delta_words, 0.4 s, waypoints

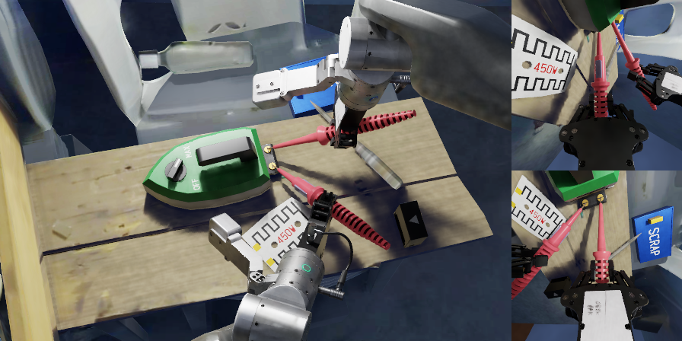R 119 965 394, -9 100 -1, 1 1 100, 21. L 101 982 283, 31 61 73, 10 -78 61, 21. Camera 1119, 0 95 33, 100 0 0

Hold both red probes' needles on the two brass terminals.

R right 20 up 12 away 4 tipaway 2 cw 5 tipleft 9 close 21 L left 2 up 25 away 1 cw 1 tipleft 2 close 21
